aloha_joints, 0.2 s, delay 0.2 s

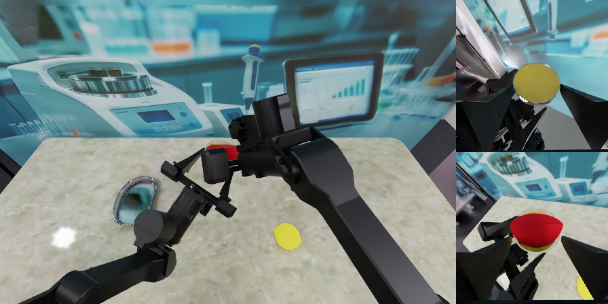R joints 24 87 97 -51 -15 9, 360 -14 312, 56 53 -64, 47 -84 -28, 85. L joints -27 89 34 81 9 -166, 362 11 304, 73 -54 42, 46 84 28, 75. Camera 13 -18 701, 69 1 -72, 1 -100 0
[-0.465, 1.549, 0.587, 1.407, 0.157, -2.903, 0.87, 0.413, 1.521, 1.692, -0.893, -0.266, 0.152, 0.99]

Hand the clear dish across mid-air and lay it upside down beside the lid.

[-0.465, 1.549, 0.587, 1.407, 0.157, -2.903, 0.79, 0.424, 1.349, 1.392, -0.514, -0.217, 0.216, 1.00]
